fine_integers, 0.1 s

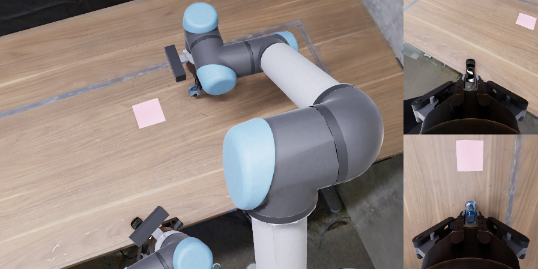R 631 -165 62, 0 0 -100, 100 -1 0, 23. L 291 85 36, 44 24 -87, 48 -88 0, 23. Camera 36 49 1135, 39 -14 -91, -34 -94 0
63083,-16534,6151,22357,22059,20,2329,29076,8482,3599,-28305,-7180,-7602,2276

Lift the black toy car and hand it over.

62989,-16116,3571,22240,22169,45,572,29077,8480,3573,-28313,-7185,-7601,19
